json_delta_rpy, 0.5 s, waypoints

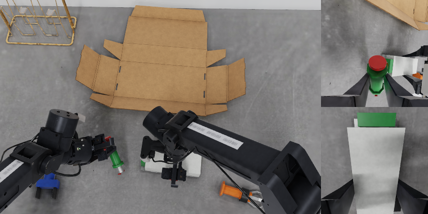R 253 -53 30, 1 0 -100, 99 -11 1, 60. L 263 122 91, 31 -57 -76, 1 -80 60, 22. Camera 1 -3 853, 45 -1 -89, 1 -100 1

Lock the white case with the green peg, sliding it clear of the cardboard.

{"right": {"position": {"x": -58.4, "y": -2.1, "z": 0.9}, "rotation": {"roll": 0.4, "pitch": 1.0, "yaw": 3.9}, "grip": 0.55}, "left": {"position": {"x": -30.1, "y": 9.1, "z": -13.3}, "rotation": {"roll": 2.0, "pitch": 14.8, "yaw": 19.1}, "grip": 0.00}}
